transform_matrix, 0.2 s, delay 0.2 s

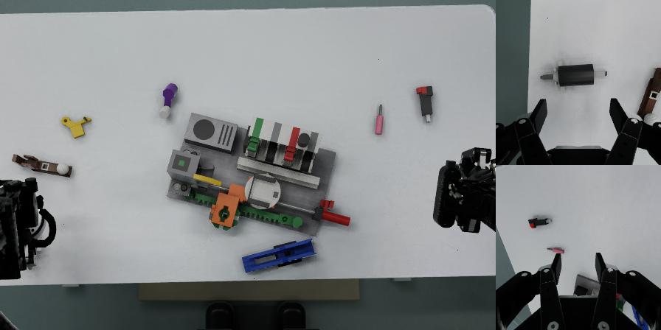R 371 -342 203, 35 0 -94, -93 11 -35, 48. L 305 440 96, -3 25 -97, 100 9 0, 78. Camera 186 27 1243, 21 0 -98, -1 -100 0
right matrix: -0.103 -0.931 0.350 0.371 -0.994 0.110 0.000 -0.342 -0.039 -0.348 -0.937 0.203; gripper: 0.048
left matrix: -0.086 0.996 -0.027 0.305 0.965 0.090 0.247 0.440 0.249 -0.005 -0.969 0.096; gripper: 0.078

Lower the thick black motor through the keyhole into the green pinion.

right matrix: -0.104 -0.931 0.351 0.371 -0.994 0.111 0.000 -0.342 -0.039 -0.349 -0.936 0.204; gripper: 0.049
left matrix: -0.144 0.989 -0.043 0.301 0.955 0.150 0.254 0.458 0.258 -0.004 -0.966 0.074; gripper: 0.079
